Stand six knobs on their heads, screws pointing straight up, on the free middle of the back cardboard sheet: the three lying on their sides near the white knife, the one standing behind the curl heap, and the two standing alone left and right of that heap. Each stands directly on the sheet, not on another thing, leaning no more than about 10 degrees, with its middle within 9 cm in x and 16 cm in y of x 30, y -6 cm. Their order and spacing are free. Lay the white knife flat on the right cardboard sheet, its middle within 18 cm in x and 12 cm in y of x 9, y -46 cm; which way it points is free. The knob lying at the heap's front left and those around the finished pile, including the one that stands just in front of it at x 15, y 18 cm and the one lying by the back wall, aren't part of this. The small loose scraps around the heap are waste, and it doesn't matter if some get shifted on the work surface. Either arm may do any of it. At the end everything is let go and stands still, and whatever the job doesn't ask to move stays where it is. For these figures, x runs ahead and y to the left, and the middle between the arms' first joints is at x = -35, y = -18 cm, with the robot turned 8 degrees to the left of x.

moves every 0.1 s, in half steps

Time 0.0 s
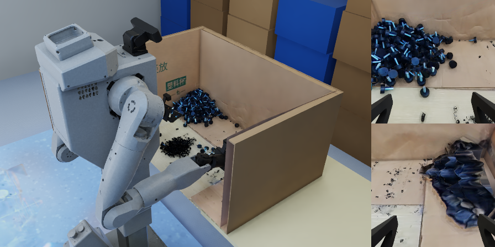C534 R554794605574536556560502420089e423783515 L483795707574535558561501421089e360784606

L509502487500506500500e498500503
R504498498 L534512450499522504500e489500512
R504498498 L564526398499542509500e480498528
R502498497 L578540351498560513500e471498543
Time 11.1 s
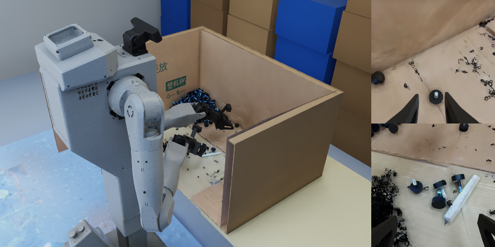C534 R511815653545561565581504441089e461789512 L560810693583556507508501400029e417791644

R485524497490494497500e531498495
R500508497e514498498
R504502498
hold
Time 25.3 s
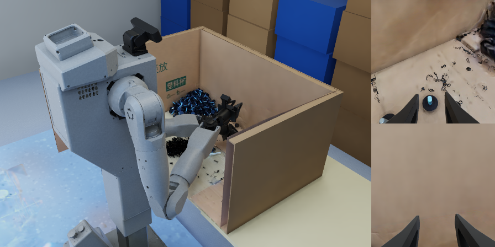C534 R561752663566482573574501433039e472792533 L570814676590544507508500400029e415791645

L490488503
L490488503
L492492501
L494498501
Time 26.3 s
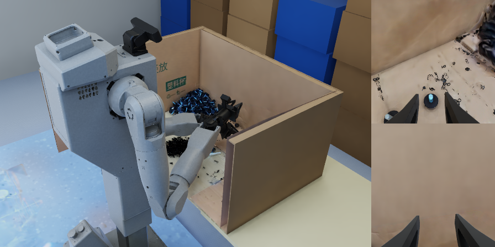C534 R561752663566482573574501433039e472792533 L568812677590544507508500400029e414791645

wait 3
L497498500e498500499
L488496499501506498500e491502496
L474494498501512498500e480504490
L457494498503516500500e467506484
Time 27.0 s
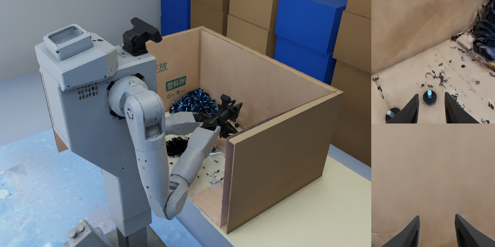C534 R561752663566482573574501433039e472792533 L565810676590543502502500400029e411792644

L441494497503518500500e456508478
L425498495503522502500e450508474
L410502494504524505500e444508472
L398508498506524509500e440506471
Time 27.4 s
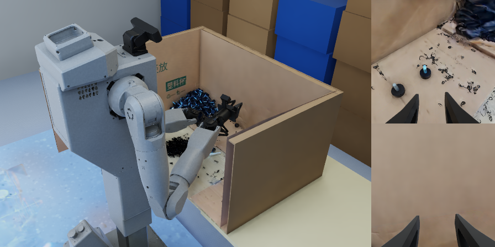C534 R561752663566482573574501433039e472792533 L552809676589545489487502401029e404793640

L389510496506526512500e440504471
L382514499505524516500e440502471
L381516500504522518500e441500472
L384516497504520518500e444498472
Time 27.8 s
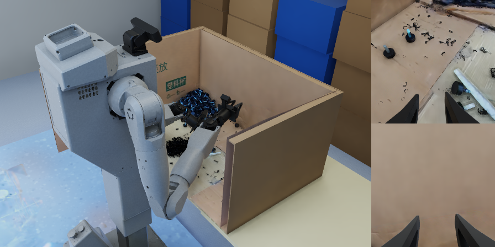C534 R561752663566482573574501433039e472792533 L526811676579556474467503406029e391793634

L392516499503516517500e450498474
L408512498503512517500e456496478
L431510497502510514500e469496485
L458504499501506508500e481498492
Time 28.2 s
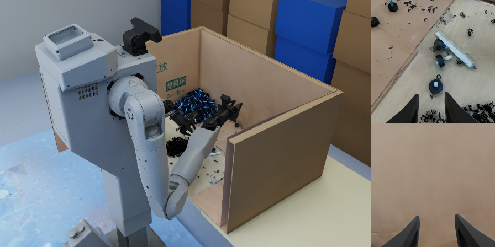C534 R561752663566482573574501433039e472792533 L509814677570564469460500409029e384793631

L484502498e492500494
hold
hold
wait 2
L513518492
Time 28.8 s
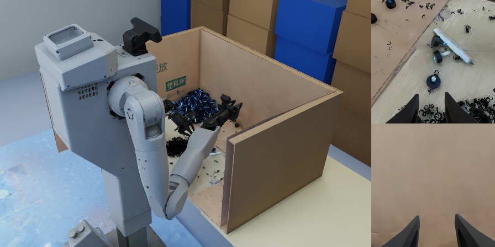C534 R561752663566482573574501433039e472792533 L508814677570565469459500409029e383793630

L523536485
L532546479
L537544480
L531530488
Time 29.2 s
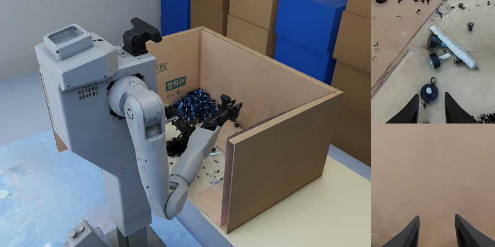C534 R561752663566482573574501433039e472792533 L513822673569565468459499409029e386793628

L524518495
L514510498
L511508498
L507506500501500498471
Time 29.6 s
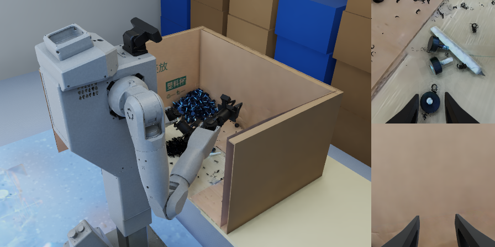C534 R561752663566482573574501433039e472792533 L515824672569565468459500409022e388793628

L504502501501500498471
L503500500500498500484
hold
hold
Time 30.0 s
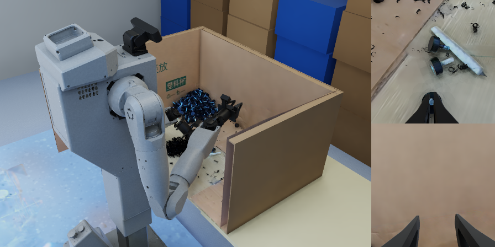C534 R561752663566482573574501433039e472792533 L516824672569565469459500409005e388793628

hold
L499486502
L496472502
L492446504
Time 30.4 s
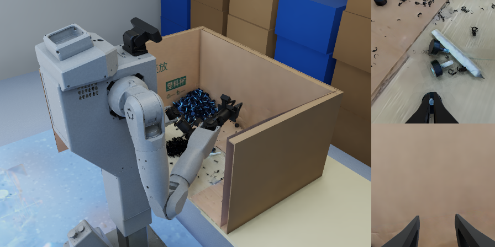C534 R561752663566482573574501433039e472792533 L516821672570565469459499409005e388793628

L489428505e486500522
L491450506e488500521
L493484507
L496502502
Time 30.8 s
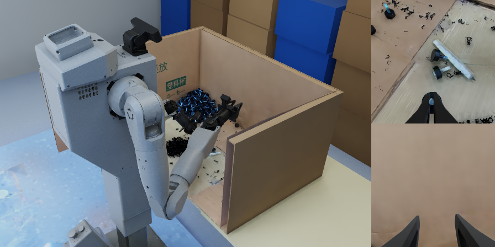C534 R561752663566482573574501433039e472792533 L514813673570565470460501408005e387793630

L498502499
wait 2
L517500525500496500496
L532498551500488500496
L539494555500488500496
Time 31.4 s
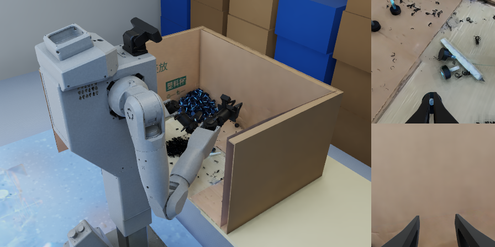C534 R561752663566482573574501433039e472792533 L517814678570565472463500407005e390793632

L544488559501486498496
L545492560501486498496
L549494562498484499496
L532494545500488500496
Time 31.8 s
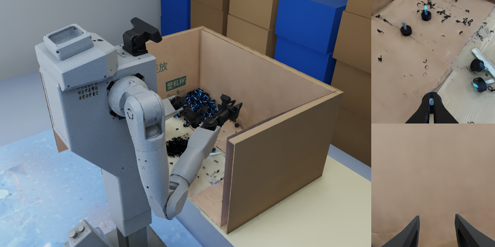C534 R561752663566482573574501433039e472792533 L525813689573565479472500404005e400793636

L533496546501490498496
L537502554500488500496
L546508563500484500496
L536496546501488498496
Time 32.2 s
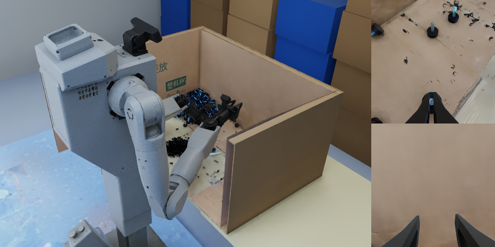C534 R561752663566482573574501433039e472792533 L531814700574565485480500402005e407793639

L530516534501490498496e524496518
L526540536500488500496e521496515
L519548528499490502496
L508538516
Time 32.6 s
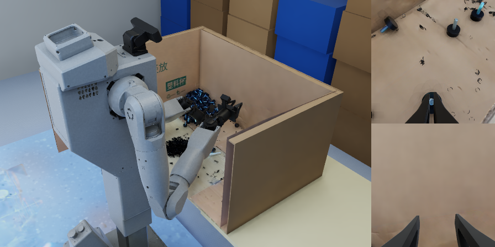C534 R561752663566482573574501433039e472792533 L535821705575566490487500401005e411792641

L504530505
L504520501
L503514500e493500513
L502506501500500500526e492500514
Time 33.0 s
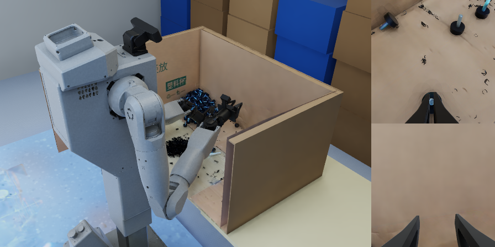C534 R561752663566482573574501433039e472792533 L536824705576564490487500401007e412792641

L498506503500500503526
L496504505500500503520
hold
L499498504
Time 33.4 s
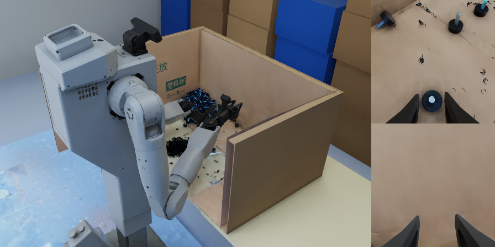C534 R561752663566482573574501433039e472792533 L536824705575565490487500401029e411792642

L499498504
hold
L493476503
L486454502
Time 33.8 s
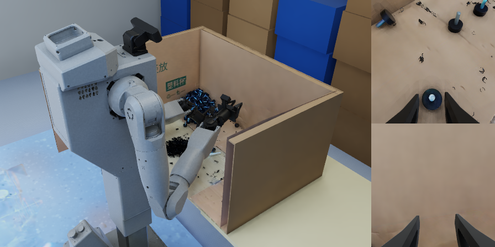C534 R561752663566482573574501433039e472792533 L535823705575565489487499401029e410792643

L479428505
L476418505
L484448505
L490486503
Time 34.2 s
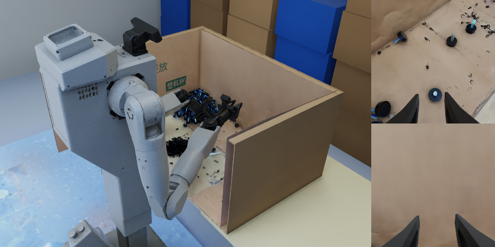C534 R561752663566482573574501433039e472792533 L533809707576564491487501401029e408792645

L496506499
L497506498
L498504496
L498502496
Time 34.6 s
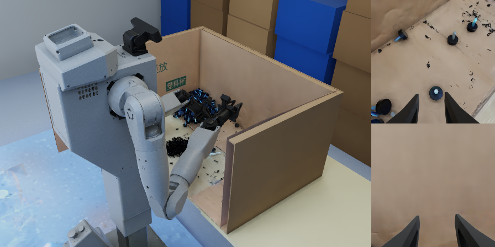C534 R561752663566482573574501433039e472792533 L532810707576565491487501401029e408792645

hold
hold
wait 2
R482524497494496505500 L481490499
R465550494486490509500 L463478500
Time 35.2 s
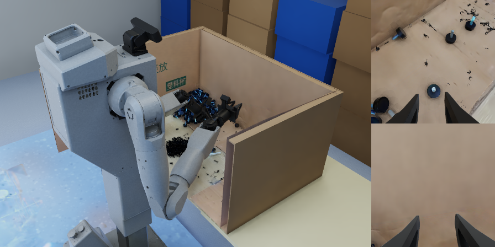C534 R559755663565486575576500434039e472792532 L531809706575565490487500401029e406792644

R465552494486490509500 L464480499
R461550492487492508500 L456480506
R459552492486490509500 L453472500
R453554493486488509500 L448470497e468504482
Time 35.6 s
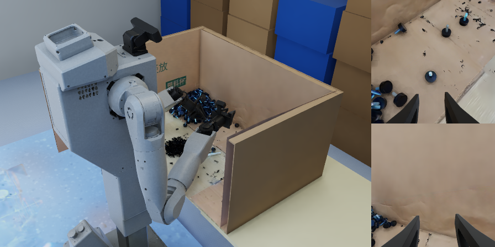C534 R552765662560497580580498440039e469792525 L522804706575565490487500401029e400793644

R453564490483488510500 L467482501e488502482
R453564490482490512500 L490494500
R454558492483490510500 L507498490
R454558492485488511500 L506498495
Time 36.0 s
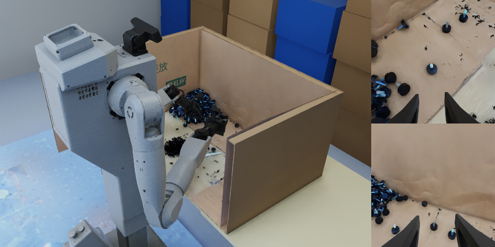C534 R544776661554509583584497446039e467791519 L518803707575566491488501401029e398793642

R454560492485488511500
R457560491483490510500 Le513500485
R457562494483488510500 Le515502483
R459564492485488511500
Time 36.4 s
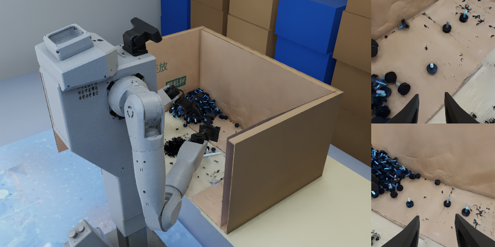C534 R534789660545523586589497454039e467789513 L519803706575565491488500401029e400793640

R464564491483490510500
R467572491483490510500
R465572494483488510500e515494483
R473566493483490510500e516494485
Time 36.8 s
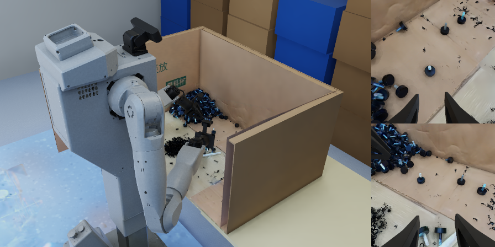C534 R528800658538534586592498461039e467788511 L519803706575565490487500401029e400793640

R485542494488494506500
R494528498495496504500 Le509500487
R492528501495496504500 Le509500487
R490530500492496504500
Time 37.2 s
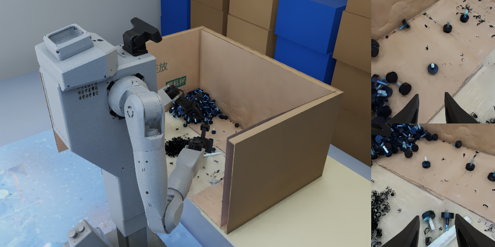C534 R525809657533542585593499464039e469788509 L518803707575566491488501401029e402793639

R490526500492496504500 L501500496
R493518500495496504500
R497516500
R496516499496498502500
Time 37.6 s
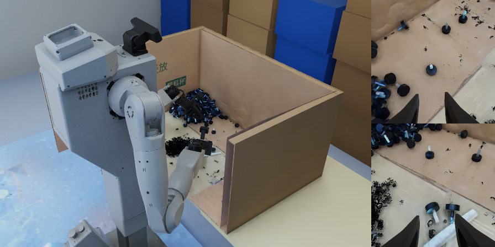C534 R523814657529546584594500467039e470788509 L519803706575565491487500401029e402793639

R494514501498496503500
R494512501498496503500
R498512499
R500506500
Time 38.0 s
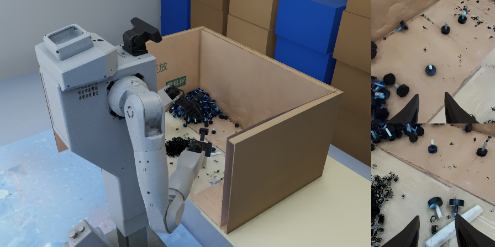C534 R522816657527548583595501469039e470787509 L519803706575565490487500401029e402793638

hold
hold
hold
R505516521499496502500
R512530541499492502500
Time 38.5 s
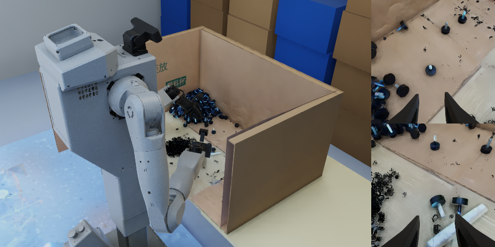C534 R521820658525550583596501471039e471788511 L519803706575565490487500401029e402793638

R521538552500490500500
R525532558502492497500
R517522545
R508516533
